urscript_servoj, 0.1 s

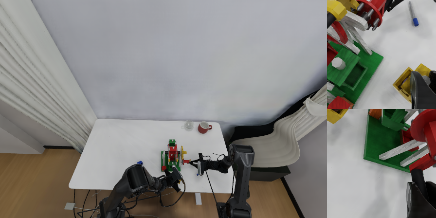R joints -8 136 -39 -73 -58 -41, 307 -164 86, 30 77 -56, 86 3 51, 12. L joints -62 121 -38 -12 -33 6, 196 -53 121, 38 -59 -71, -84 -54 0, 11. Camera -63 62 1103, 66 -1 -75, 1 -100 2
servoj([-0.1327, 2.3728, -0.6809, -1.2727, -1.0037, -0.7143]) # right
rq_move(224) # right
servoj([-1.0852, 2.1033, -0.6693, -0.2055, -0.5742, 0.1099]) # left
rq_move(228) # left

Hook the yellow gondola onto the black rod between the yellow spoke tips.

servoj([-0.1390, 2.3721, -0.6383, -1.2534, -1.0209, -0.7490]) # right
rq_move(255) # right
servoj([-1.1012, 1.9575, -0.6572, -0.4640, -0.4515, 0.2851]) # left
rq_move(255) # left
